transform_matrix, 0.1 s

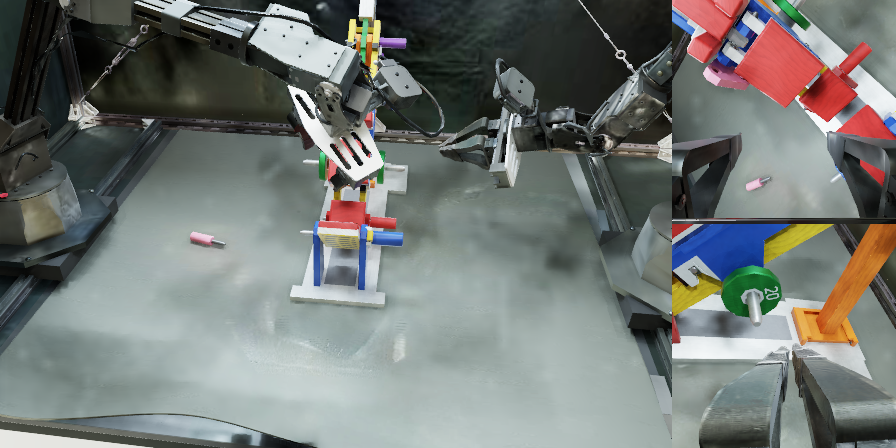R 141 -141 133, 25 93 -28, 94 -16 32, 0. L 12 25 167, 59 13 -80, -57 -63 -53, 66. Camera -745 -87 587, 82 11 -56, 13 -99 0
right matrix: -0.249 0.936 0.249 0.141 0.340 -0.156 0.927 -0.141 0.907 0.315 -0.280 0.133; gripper: 0.000
left matrix: 0.573 -0.569 0.589 0.012 -0.763 -0.632 0.132 0.025 0.297 -0.526 -0.797 0.167; gripper: 0.066

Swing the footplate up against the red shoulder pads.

right matrix: -0.569 0.817 0.096 0.098 0.155 -0.008 0.988 -0.140 0.808 0.577 -0.122 0.142
left matrix: 0.570 -0.293 0.768 0.020 -0.579 -0.806 0.122 0.021 0.583 -0.514 -0.629 0.154; gripper: 0.067
